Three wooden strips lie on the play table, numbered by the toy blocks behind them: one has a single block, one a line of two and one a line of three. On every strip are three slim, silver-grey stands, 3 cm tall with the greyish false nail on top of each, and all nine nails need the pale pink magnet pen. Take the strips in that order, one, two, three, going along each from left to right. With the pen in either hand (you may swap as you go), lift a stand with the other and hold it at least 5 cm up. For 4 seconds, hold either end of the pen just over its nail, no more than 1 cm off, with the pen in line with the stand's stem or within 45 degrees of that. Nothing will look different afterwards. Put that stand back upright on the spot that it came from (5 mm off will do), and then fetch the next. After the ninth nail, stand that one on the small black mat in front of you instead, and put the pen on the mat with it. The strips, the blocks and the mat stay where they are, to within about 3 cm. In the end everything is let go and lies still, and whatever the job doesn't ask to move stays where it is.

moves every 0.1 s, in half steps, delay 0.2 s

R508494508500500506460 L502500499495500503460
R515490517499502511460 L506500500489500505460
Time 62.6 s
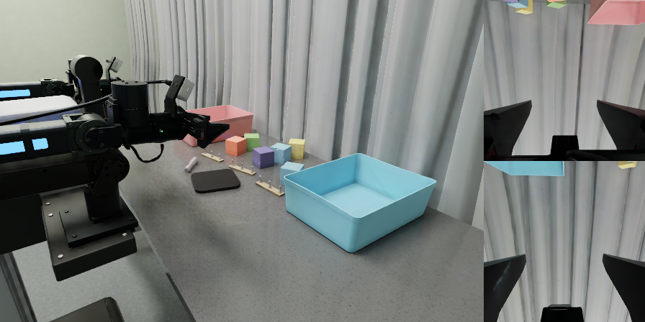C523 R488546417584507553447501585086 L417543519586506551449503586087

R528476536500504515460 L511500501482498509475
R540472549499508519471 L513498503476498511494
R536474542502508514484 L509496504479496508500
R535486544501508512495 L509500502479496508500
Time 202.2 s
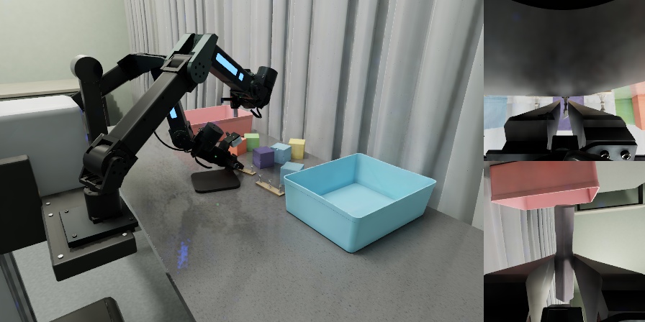C523 R493558530457524587410490458020 L500612507572554543450500586005

hold
L501496502
L501480502
L501466502
L500444506499502496496
L496434509498504492496
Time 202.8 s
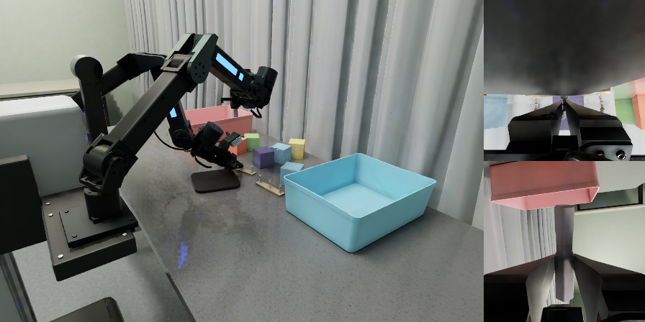C523 R493558530457524587410490458020 L500610507573554543450500586005

L489442520496508485496
L483452528494512477496
L478454535492516469496
L481444538492520463496
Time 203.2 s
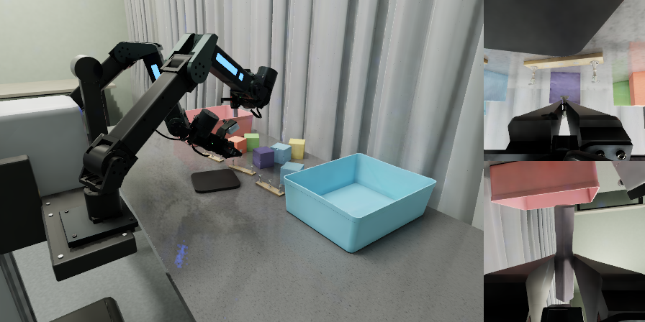C523 R493558530457524587410490458020 L497600511578550538453506588005

L486440533492520463496
L489440528495518466496
L500436523495514474496
L508430523497512480496
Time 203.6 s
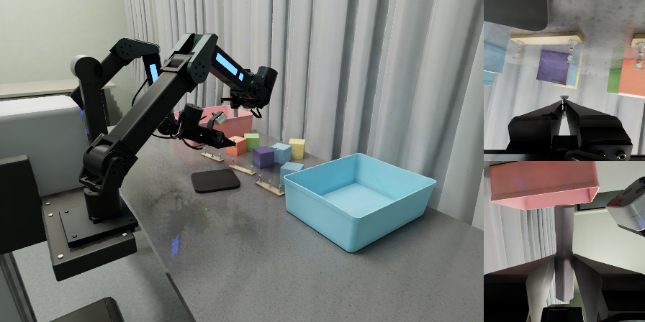C523 R493558530457524587410490458020 L492592519590534528464520591005

L515434519499506488496
L519444516498502494496
L517460510
L512470507
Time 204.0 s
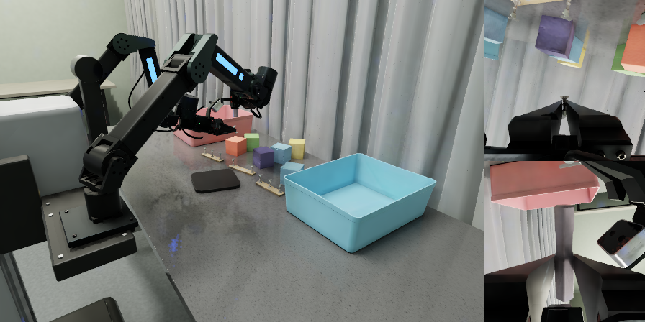C523 R493558530457524587410490458020 L495581523593527524470524592005

L505486505
L502492501
L501494498
L503494497
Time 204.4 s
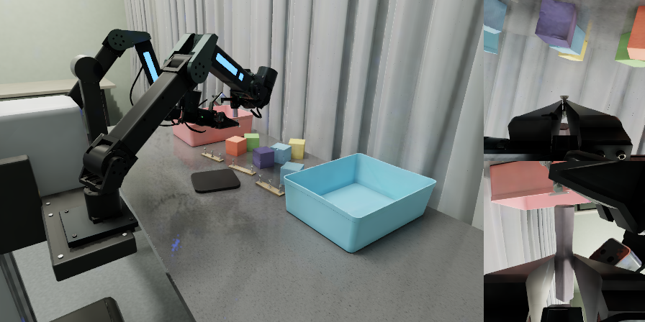C523 R493558530457524587410490458020 L496578524593527524470524592005

L502492499
L502492499
L502492499
L503492497
L502492499
L502494499
L502496499
L502496499
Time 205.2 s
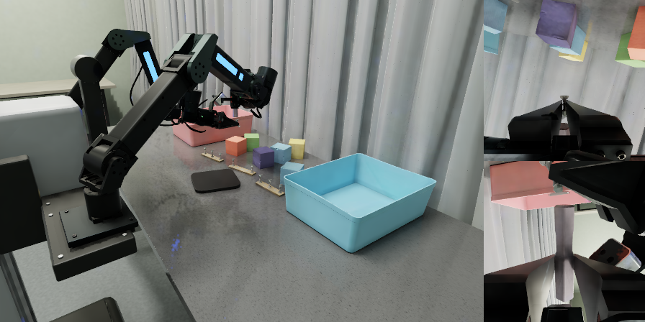C523 R493558530457524587410490458020 L496578524593527523470524592005

L502494499
L502494499
L502496499
L502496499
L502494499
L502494499
L502496499
L502496499
L502494499
L502494499
L502496499
L502496499
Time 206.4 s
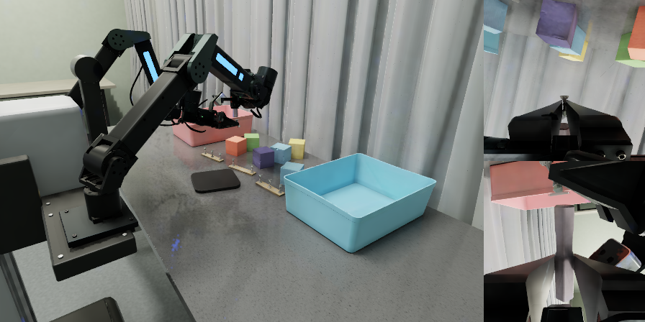C523 R493558530457524587410490458020 L496578524593527523470524592005

L502494499
L502494499
L502496499
L502496499
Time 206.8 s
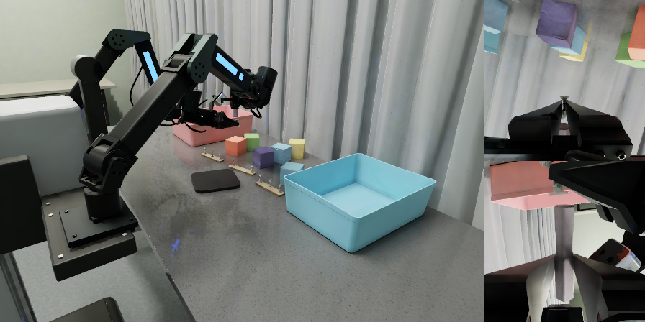C523 R493558530457524587410490458020 L496578524593527523470524592005

L502496499
L502496499
L502496499
L502496499
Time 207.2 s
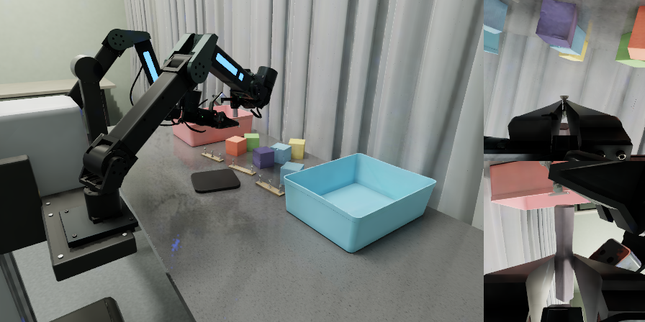C523 R493558530457524587410490458020 L496578524593527523470524592005

hold
hold
hold
hold
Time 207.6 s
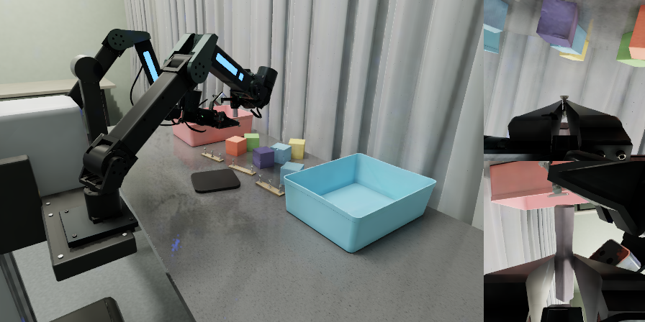C523 R493558530457524587410490458020 L497578524594527523470524592005

hold
hold
hold
hold
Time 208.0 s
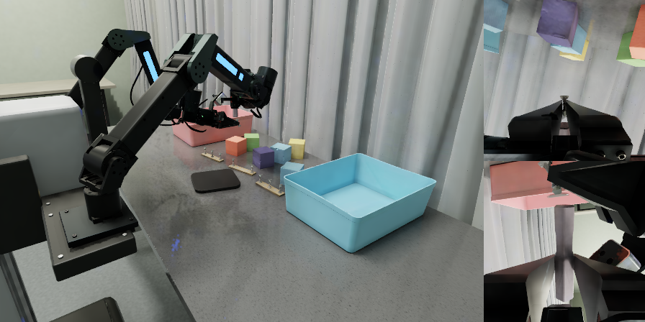C523 R493558530457524587410490458020 L497577524594527523470524592005

hold
hold
hold
hold
